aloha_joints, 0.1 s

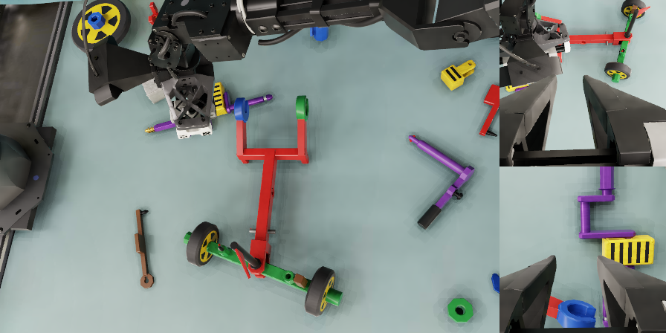R joints -10 33 -18 4 59 -26, 83 86 94, 0 27 -96, 97 23 6, 29. L joints 3 -48 23 -4 64 3, 2 214 388, 2 -76 -65, -100 -2 -1, 19. Camera -244 -205 707, 34 29 -89, 10 -96 -27
[0.059, -0.832, 0.407, -0.067, 1.115, 0.047, 0.28, -0.166, 0.574, -0.313, 0.073, 1.035, -0.456, 0.44]

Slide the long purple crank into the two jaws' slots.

[0.062, -0.803, 0.389, -0.073, 1.101, 0.042, 0.29, -0.178, 0.605, -0.344, 0.080, 1.029, -0.475, 0.42]
